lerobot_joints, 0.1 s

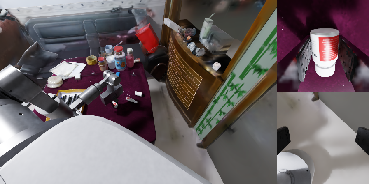R joints 90 -81 -85 -108 10 83 -1, 361 -369 52, 43 1 -90, -2 -100 -1, 94. L joints -100 -76 98 -91 -15 99 92, 443 541 18, 0 0 -100, -99 17 0, 32. Torso joints 343. Base. Head 34 49. Camera 50 36 870, 54 38 -75, 57 -82 -1
{"right_j1.pos": 89.8, "right_j2.pos": -81.2, "right_j3.pos": -85.2, "right_j4.pos": -107.9, "right_j5.pos": 10.4, "right_j6.pos": 82.7, "right_j7.pos": -0.6, "right_grip.pos": 100, "left_j1.pos": -99.6, "left_j2.pos": -75.9, "left_j3.pos": 98.0, "left_j4.pos": -91.2, "left_j5.pos": -15.4, "left_j6.pos": 98.5, "left_j7.pos": 91.5, "left_grip.pos": 34, "t1.pos": 342.9, "forward.pos": 0.0, "left.pos": 0.0, "turn_left.pos": 0.0, "pan.pos": 34.4, "tilt.pos": 48.6}

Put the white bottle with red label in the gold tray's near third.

{"right_j1.pos": 89.8, "right_j2.pos": -81.2, "right_j3.pos": -85.2, "right_j4.pos": -107.9, "right_j5.pos": 10.4, "right_j6.pos": 82.7, "right_j7.pos": -0.6, "right_grip.pos": 100, "left_j1.pos": -100.0, "left_j2.pos": -75.7, "left_j3.pos": 97.9, "left_j4.pos": -91.9, "left_j5.pos": -15.7, "left_j6.pos": 99.8, "left_j7.pos": 91.5, "left_grip.pos": 23, "t1.pos": 342.9, "forward.pos": 0.0, "left.pos": 0.0, "turn_left.pos": 0.0, "pan.pos": 34.4, "tilt.pos": 48.6}
